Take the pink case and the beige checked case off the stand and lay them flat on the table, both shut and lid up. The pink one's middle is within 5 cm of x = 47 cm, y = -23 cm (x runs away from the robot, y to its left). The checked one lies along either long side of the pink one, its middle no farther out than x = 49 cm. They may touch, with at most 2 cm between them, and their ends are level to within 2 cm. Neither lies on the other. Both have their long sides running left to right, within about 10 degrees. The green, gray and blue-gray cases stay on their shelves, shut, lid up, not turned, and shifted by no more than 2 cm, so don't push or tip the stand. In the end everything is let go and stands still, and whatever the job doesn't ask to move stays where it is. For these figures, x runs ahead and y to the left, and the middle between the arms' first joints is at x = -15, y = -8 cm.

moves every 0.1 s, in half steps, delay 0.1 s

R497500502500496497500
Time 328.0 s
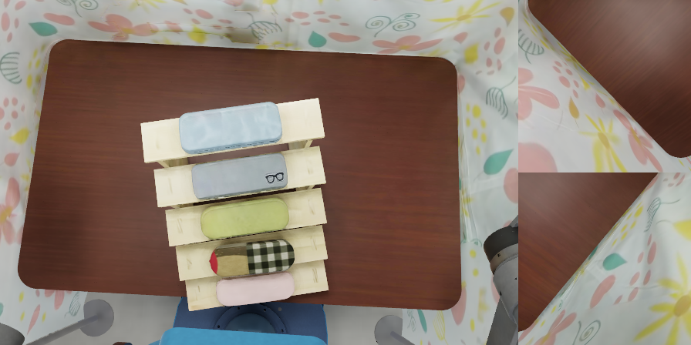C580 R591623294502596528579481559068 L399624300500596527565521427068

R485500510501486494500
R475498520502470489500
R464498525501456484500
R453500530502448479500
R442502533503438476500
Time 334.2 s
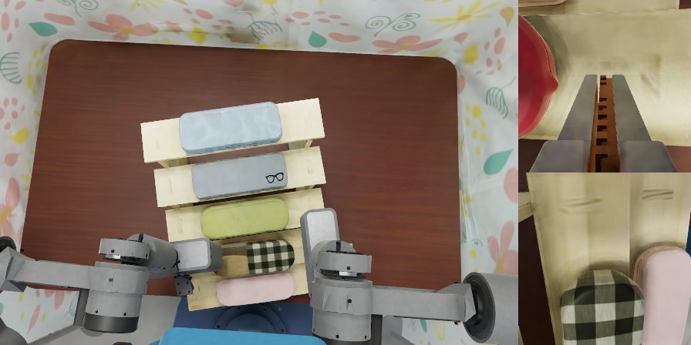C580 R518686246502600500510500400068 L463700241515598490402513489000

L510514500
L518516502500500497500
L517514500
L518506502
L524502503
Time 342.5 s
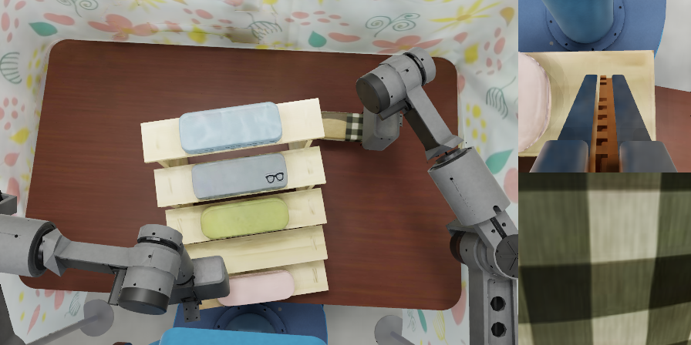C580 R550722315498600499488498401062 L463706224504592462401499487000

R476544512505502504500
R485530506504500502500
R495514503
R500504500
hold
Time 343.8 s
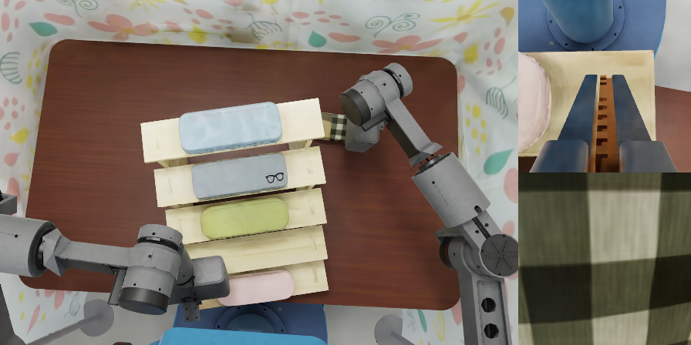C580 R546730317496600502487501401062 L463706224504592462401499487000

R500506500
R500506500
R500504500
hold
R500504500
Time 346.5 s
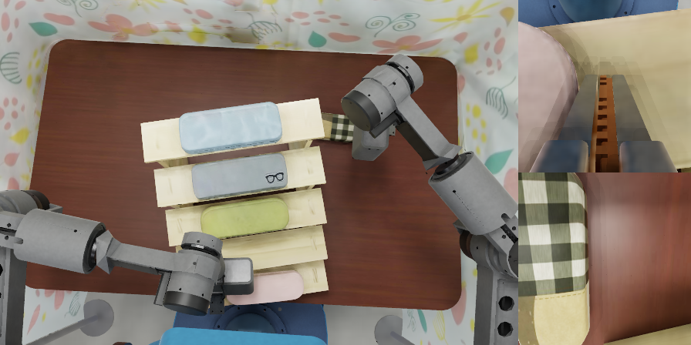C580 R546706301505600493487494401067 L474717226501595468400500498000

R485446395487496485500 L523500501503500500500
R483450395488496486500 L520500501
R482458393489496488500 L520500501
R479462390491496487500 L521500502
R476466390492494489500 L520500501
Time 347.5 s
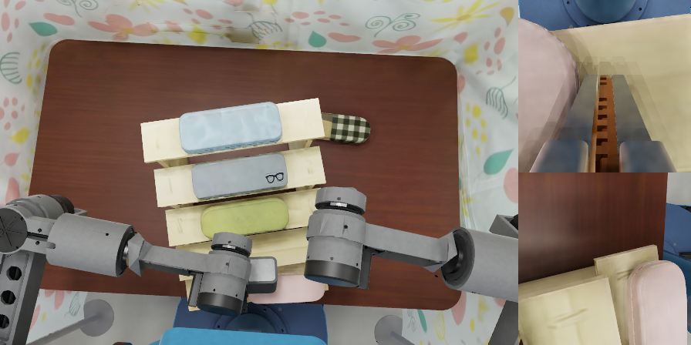C580 R528691240517597480499480402067 L484717227501595469400500498000

R454530444498488521500
R462536463498488521500
R475530478498492518500
R488524489499496513500
R495512496499498506500
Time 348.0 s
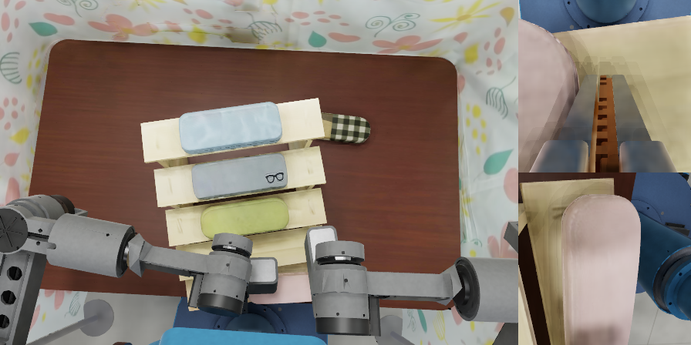C580 R521698232503598480510479403067 L484717227501595469400500498000

hold
hold
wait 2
R498502501 L497500500
R497504500
R496504498501502502500
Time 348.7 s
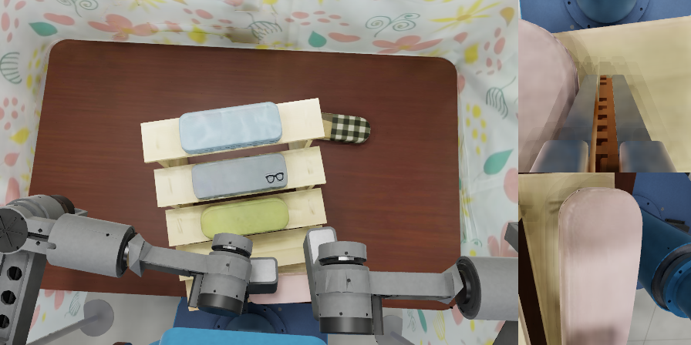C580 R521699232503598479510479403067 L484717227501595469400501497000

R497504500 L497500500
R499504498 L494500499
R497504500 L496500501
R497504500498502501500 L497500500
R497504500 L496500498
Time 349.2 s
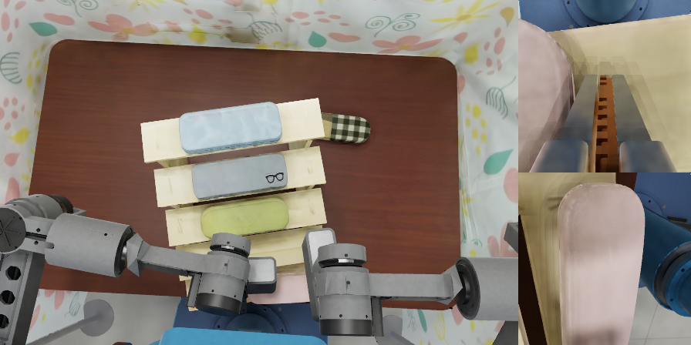C580 R520700232501598479509479403067 L483717227501595469400501497000

R497504500
R496504498 L497498500
R496504498501502502500 L497498500498500501500
R497504500 L496500501
R497504500 L494500499
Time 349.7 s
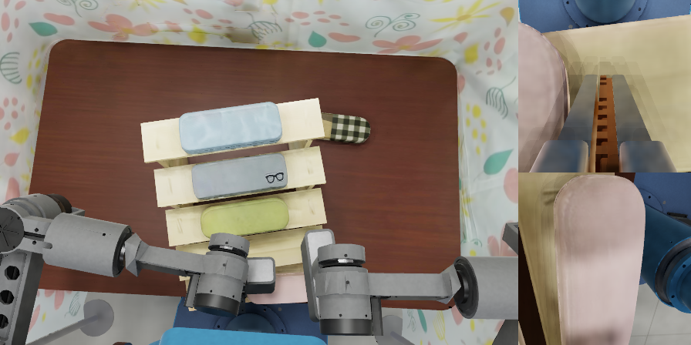C580 R519701232500598479508480402067 L483717227501595469400500497000

R497504500498502501500
R497504500
R497504500 L497500500
R497504500 L494500499
R497504500500502500500 L494500499
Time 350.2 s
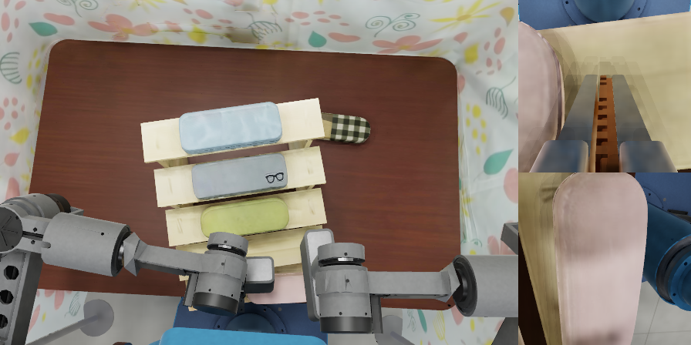C580 R519702232499598479507479403067 L482717227501595469400500497000

R497504500
R499504498501502502500 L497500500
R499504498
R497504500 L497498500
R497504500 L497498500
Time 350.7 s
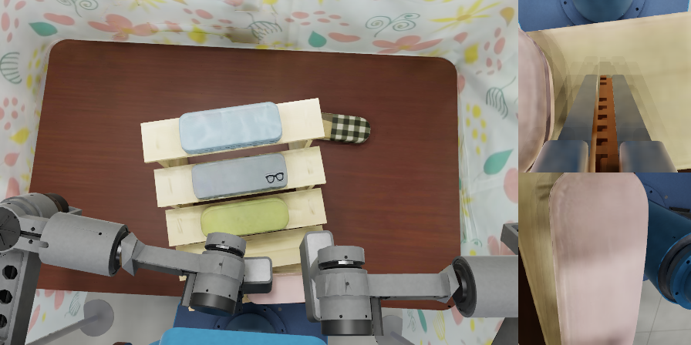C580 R518703231499598479506479402067 L481717227501595469400500498000

R499504498 L497498500
R500506500 L496496498498500501500
R500506500 L497496500
R497504500 L497498500
R498504501 L496496501
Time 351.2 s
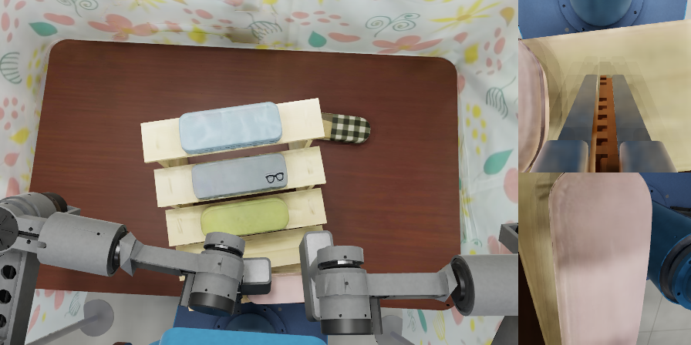C580 R518704231498598479506479402067 L481716227501595468400500497000

R500506500 L497496500
R499506498 L497498500
R499504498 L496496501
R500504500 L497496500
R500506500 L497498500
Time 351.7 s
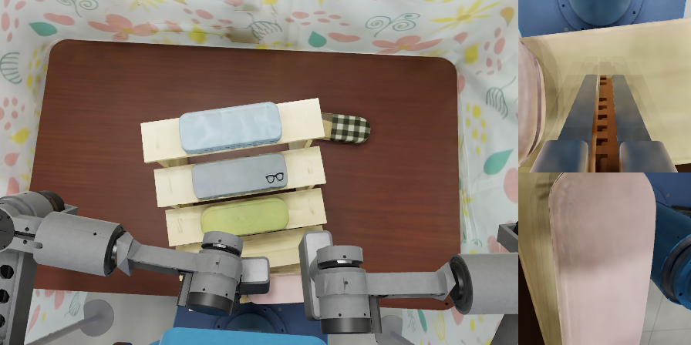C580 R518705231498598479506479402067 L480715227501595468400500497000

R500506500 L497496500
R500504500 L497496500
R499504498 L497496500
R499506498 L497496500
R500506500 L497498500
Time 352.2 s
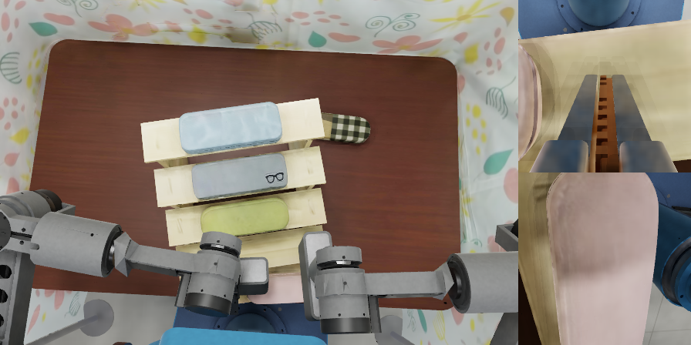C580 R518706231498598479506479402067 L480714227500595468400499497000

R498504501 L496498501
R498504501 L496496501
hold
R500504500 L500498500
R500504500 L497496500497502500500
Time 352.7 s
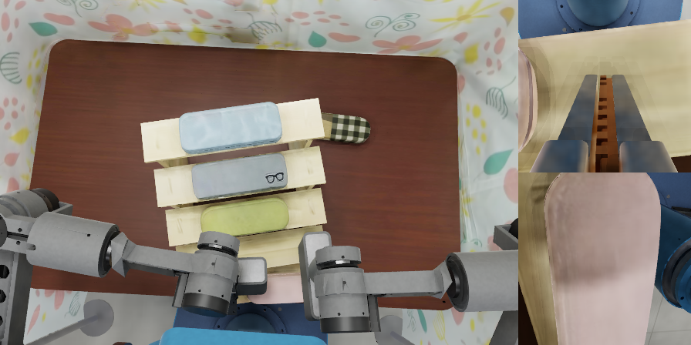C580 R518707231498598479506479402067 L479713227500595468400499497000

R500504500 L497496500
R500506500 L497496500
R498506501 L497496500
R497504500501502502500 L497496500
R498504501 L497496500
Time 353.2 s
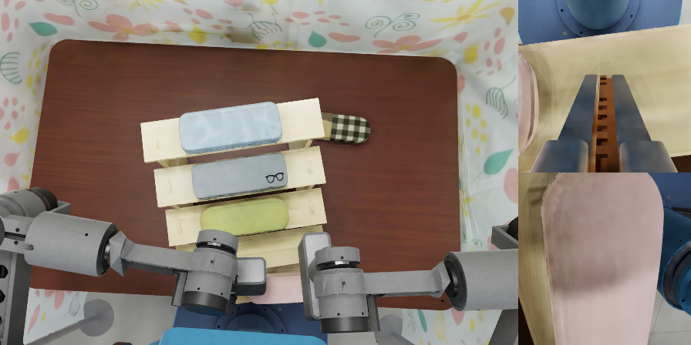C580 R518709230498598480506480402067 L479712226501594467400500498000

R500504500 L497496500
R499506498 L497496500
R500506500 L497496500
R500504500 L497496500
R498504501 L497496500
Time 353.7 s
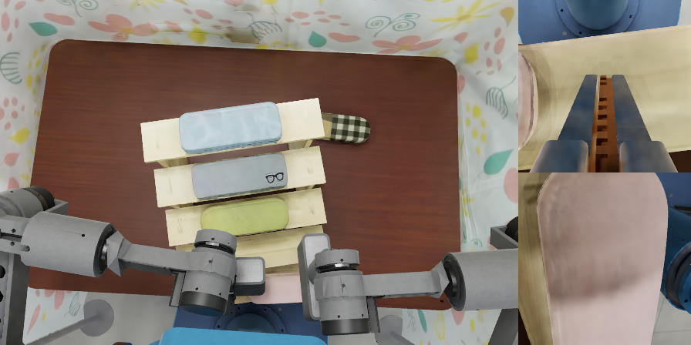C580 R518710230498598480506480402067 L478711226501594467400500498000

R498504501 L497496500
R500504500 L497496500
R500506500 L497496500
R500506500 L497496500
R500500500 L500500500
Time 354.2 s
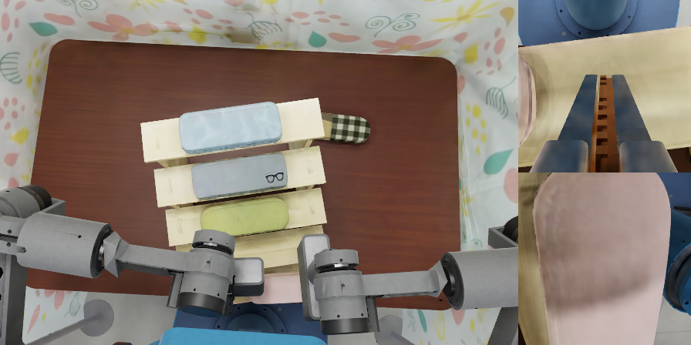C580 R518711230498598479506480402067 L478710226500594467400500498000

R500500500 L500500500
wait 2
R499500498
R500502497498500504500
R500504497
R499504498
R499504498
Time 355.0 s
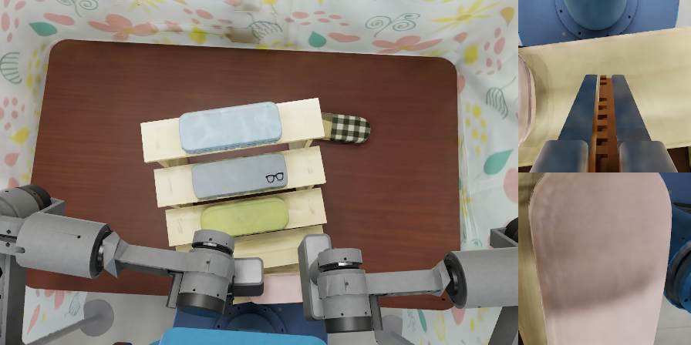C580 R518712230496598479506479402067 L478710226500594467400500498000

R502504499
R502504499
R499504498
R499506498
R500506497
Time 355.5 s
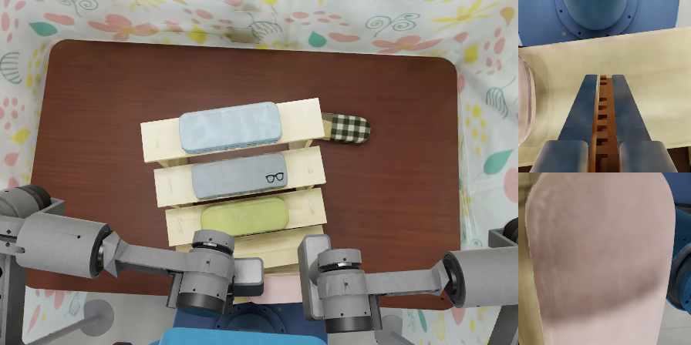C580 R518713230496598479506479402067 L478710226500594467400500498000

R499504498
R499504498
R500504500
R500504500
R500506497
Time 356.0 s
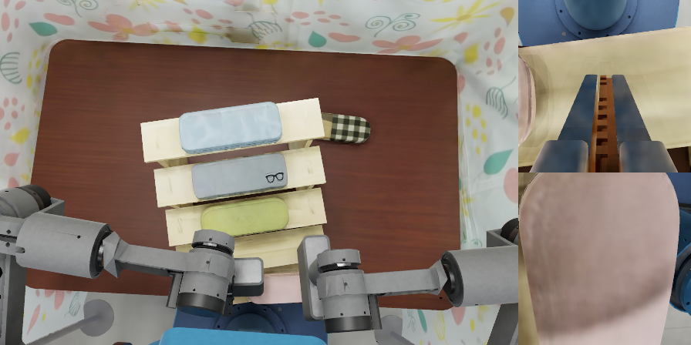C580 R518714229496598479506479402067 L478710226500594467400500498000

R500506497
hold
R500502500
R500504500
R499506498
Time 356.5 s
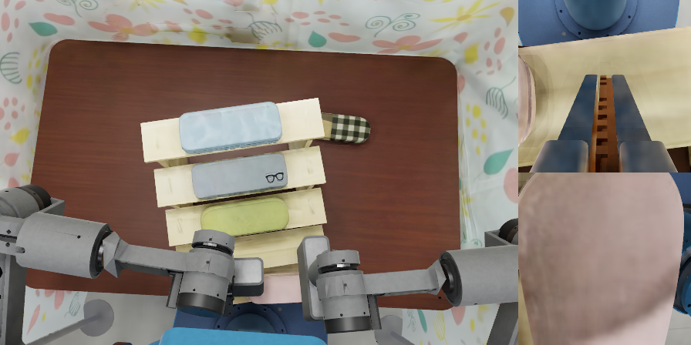C580 R517715229496598479506479402067 L478710226500594467400500498000

R500506497
R500504497
R500504500
R500504500
R499504498
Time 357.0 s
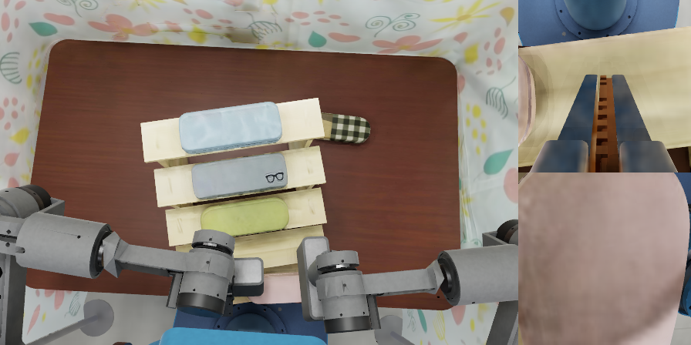C580 R517716229496598479506479402067 L478710226500594467400500498000

R499506498
R500506497
R500504497
R500504500
R500504500
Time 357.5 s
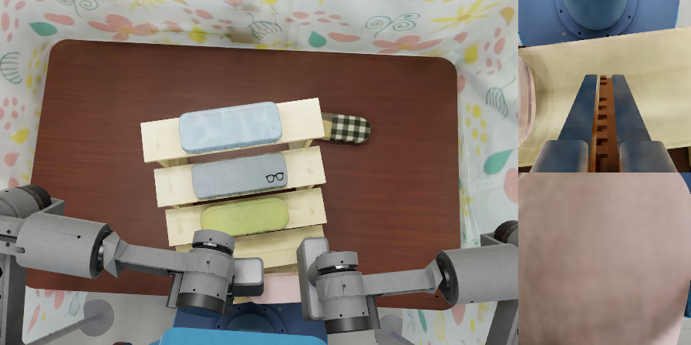C580 R517718229496598479506479402067 L478710226500594467400500498000

R500500500
R500500500
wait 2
R500500500500500500495
R500500500500500500495
hold
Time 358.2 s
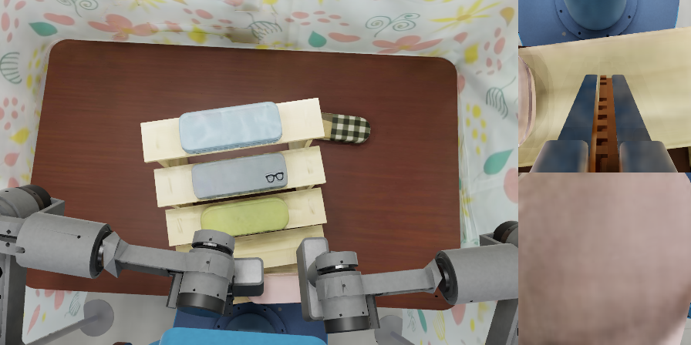C580 R517718229496598479506479402063 L478710226500594467400500498000

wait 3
R500500503502500499500
R501500504502500496500
R501500504
R500502503
R500504500
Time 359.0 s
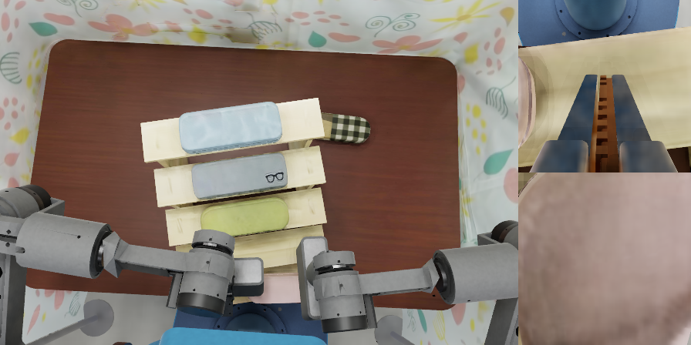C580 R518718229497598479505479402062 L478710226500594467400500498000

R500500500
R500500500
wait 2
R500500500500500500495
R500500500500500500495
R500500500500500500490
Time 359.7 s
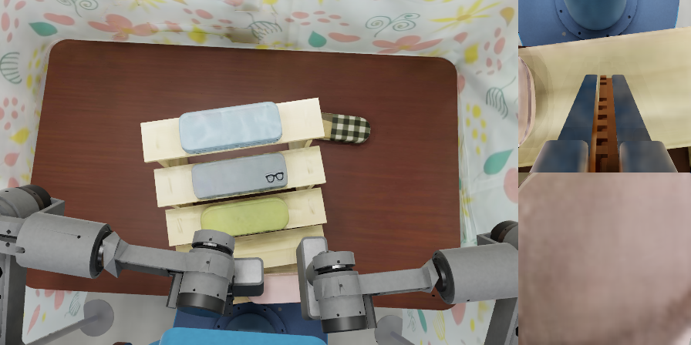C580 R518718229497598479505479402060 L478710226500594467400500498000

R500500500500500500495
R500500500500500500490
R500500500500500500495
R500500500500500500495
R500500500500500500495
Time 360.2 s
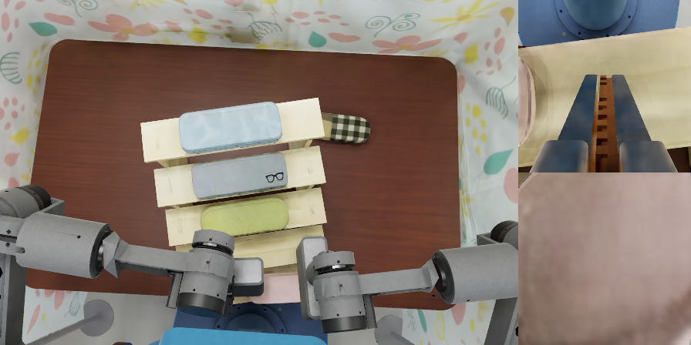C580 R518718229497598479505480402059 L478710226500594467400500498000

R500500500500500500505
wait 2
R501490502
R501480502
R501478502497500500500
R501478502
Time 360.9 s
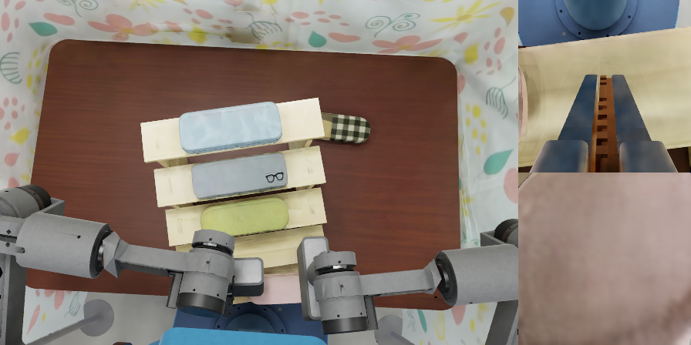C580 R518714229497598478505478403059 L478710226500594467400500498000

R501486502
R501496502
hold
hold
R504488502499498498500 L493488500498496501500
R508474501 L487474502498490504500
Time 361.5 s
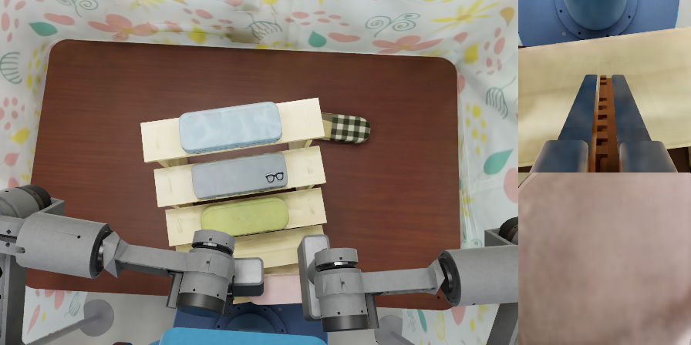C580 R518712230498597478506478403059 L477709226501594467400500497000

R520464511495492493500 L477458509499486506500
R529458521493486490500 L468444513499482506500
R537448532494482487500 L464438522502480503500
R543438541491476487500 L465436530505482504500
R547432550490474490500 L464438535507482503500
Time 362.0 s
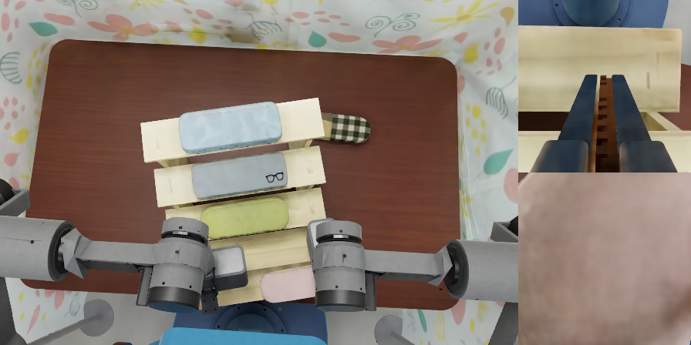C580 R527699237511595472519471406059 L469695231501595468402495481000

R550430558491472491500 L463440538510482500500
R551436562493474493500 L464442542511482502500
R551442567497476495500 L466444546513482501500
R554452570498480497500 L467444547513482501500
R554458574497484500500 L467446550513480501500
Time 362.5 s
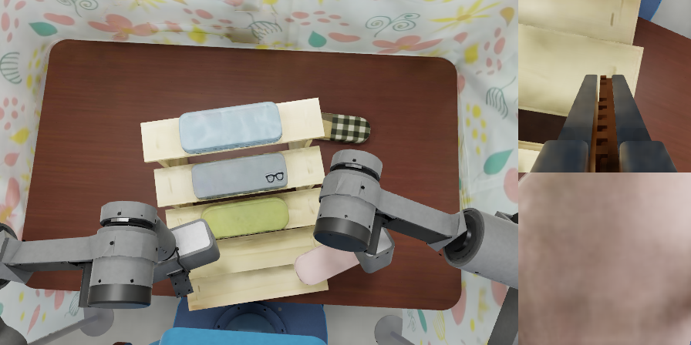C580 R542682254524593472540464416059 L459679243504598479407496464000

R554470581501488502500 L470452548513480498500
R554482584504494502500 L473456546512480499500
R546500590509500506500 L480468534509486499500
R538514593513504508500 L486478522506492498500
R531524593517510507500 L494490512
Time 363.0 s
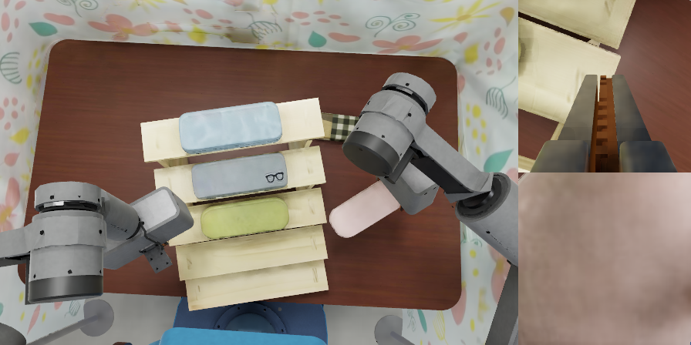C580 R555679278521595478546471416059 L453669253508599489413501451000

R522534594519512506500
R515542595519514509500
R508546592521516510500
R500550590521516510500
R494552589521518510500
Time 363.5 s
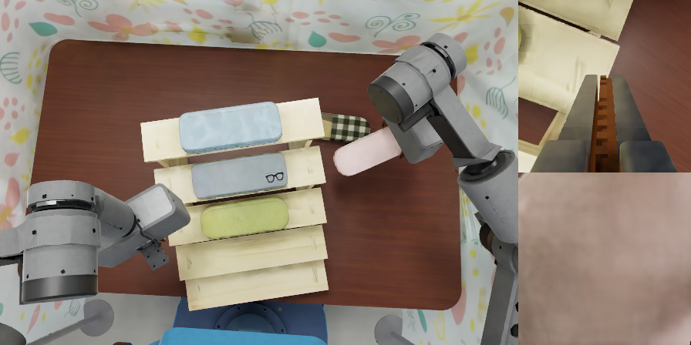C580 R558690304511599496535492407059 L453669253508599489413501450000

R486556585520520511500
R481560581519522513500
R478566576519524513500
R477570572519524513500
R476576560517524510500
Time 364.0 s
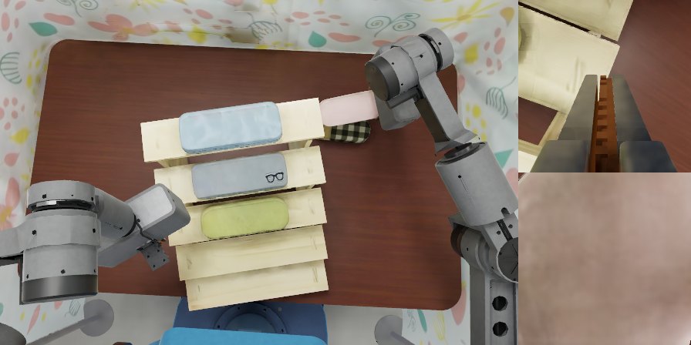C580 R554707327500599514514514402059 L453669253508599489413501450000

R478580552514524510500
R481572535511518509500
R486564522509514506500
R492546513505510504500
R496532505501508502500
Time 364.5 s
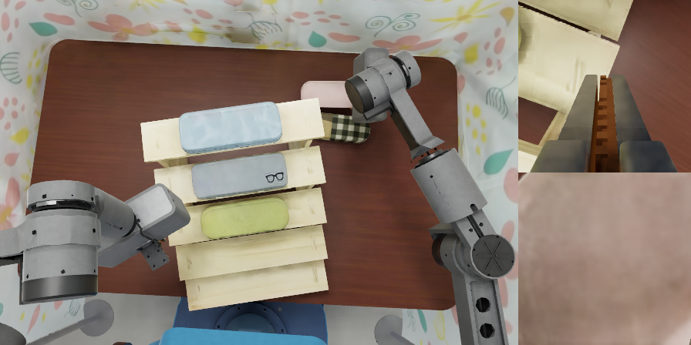C580 R548725336496597524496524403059 L453669253508599489413501450000

R497514502
R498502501
hold
hold
hold
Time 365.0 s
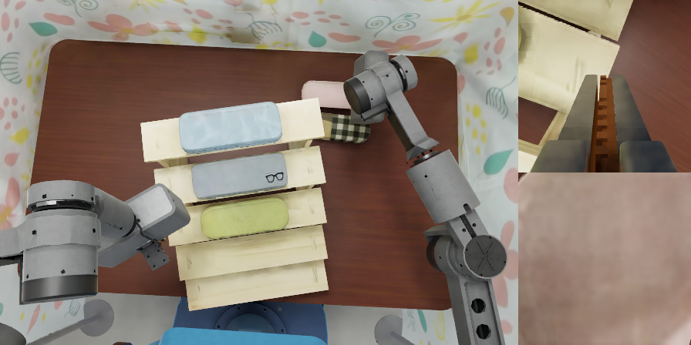C580 R549727337497597524493524403059 L453669253508599489413501450000

hold
R500502500
R500504500
R502506499
R502506499
R502506499
R500506500
R500504500
R502504499
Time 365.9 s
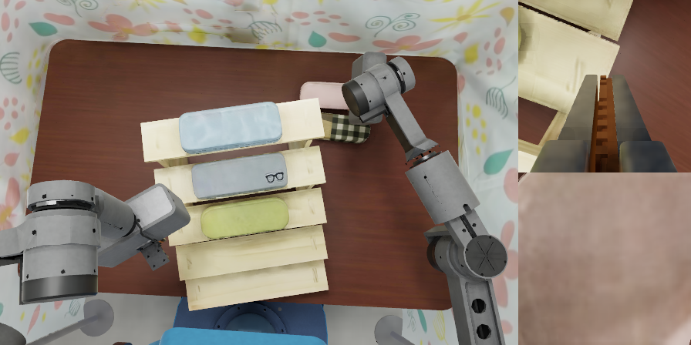C580 R548728336497597524494524403059 L453669253508599489413501450000

R502506499
R502506499
hold
R501504502
R500504500
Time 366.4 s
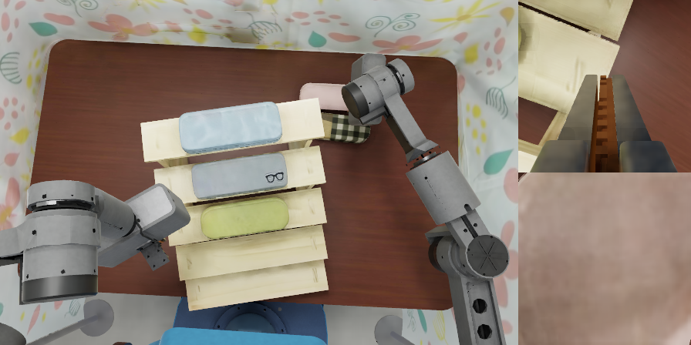C580 R549729336497597524494524403059 L453669253508599489413501450000

R499504498
R502506499
R502506499
R502506499
R501506502
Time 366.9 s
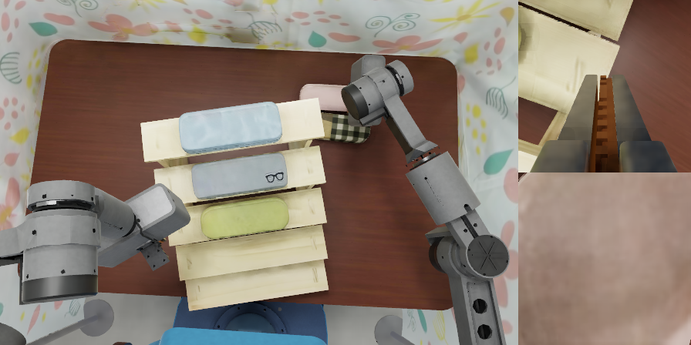C580 R549730336496597524494524403059 L453669253508599489413501450000

R500500500
R500500500
hold
R500500500
R500498497
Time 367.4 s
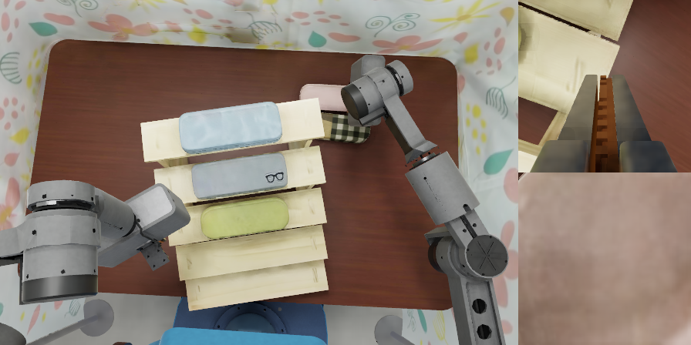C580 R548730336496597524494524403059 L453669253508599489413501450000

hold
hold
hold
hold
R501500504
R500500507503500500500
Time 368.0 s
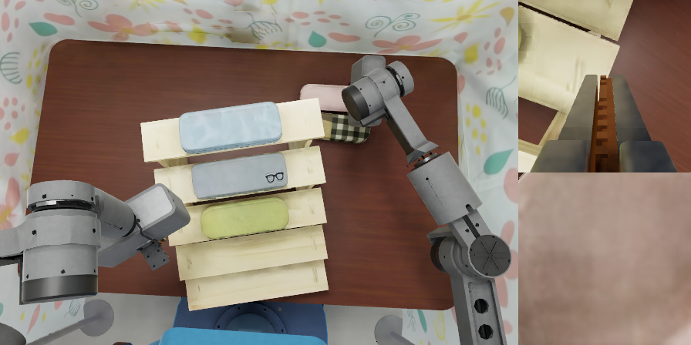C580 R550730336497597524493524403059 L453669253508599489413501450000

R500498507504500499514
R502498506504500499507
R502500506
R502500503
hold
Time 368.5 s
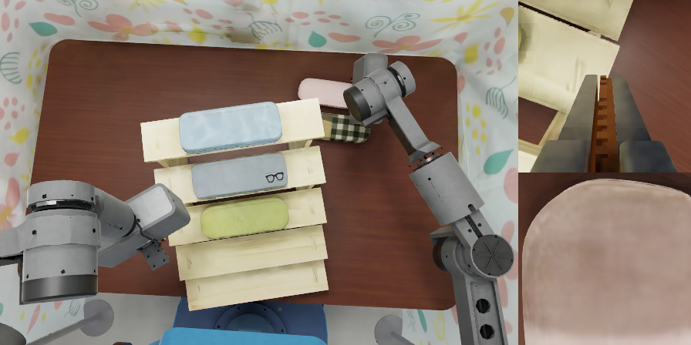C580 R550730338497596527493527404066 L453669253508599489413501450000

hold
R500488500
R500476500
R500468500
R500464500502500499500
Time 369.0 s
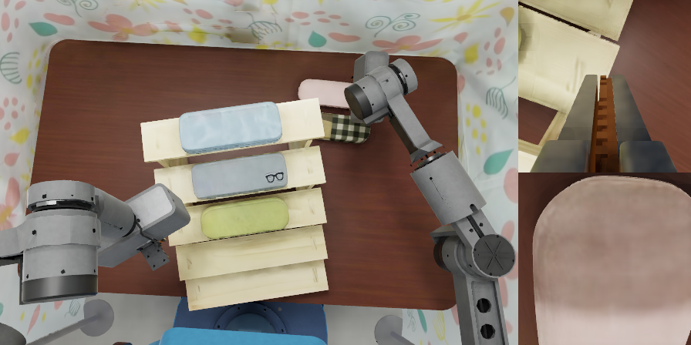C580 R549726337497596527494527404066 L453669253508599489413501450000

R502462499
R505462497497500500500
R505454482493500497500
R505448469489502495500
R507458458489502495500
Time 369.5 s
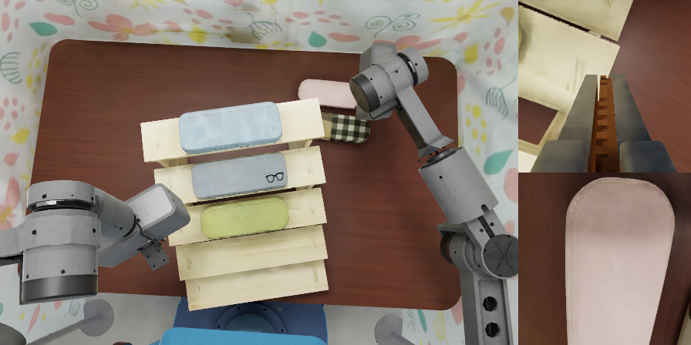C580 R551714334499597522494522403066 L453669253508599489413501450000

R504468451490500497500
R510478462493500497500
R508486473
R504494485
R503498498
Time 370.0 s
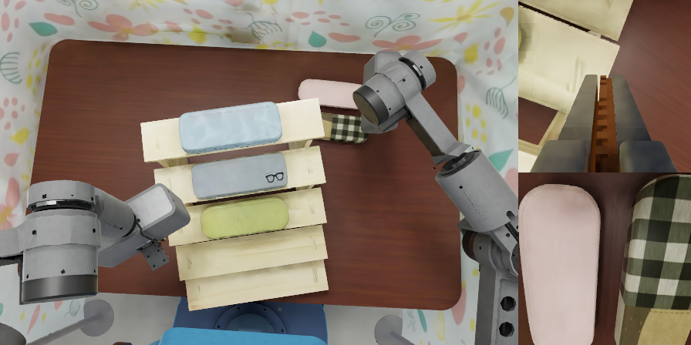C580 R551709324501598518494518402066 L453669253508599489413501450000

hold
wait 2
R493500490497500502495
R485502481495500503495
R488502486497502502490
R488502486495502503490
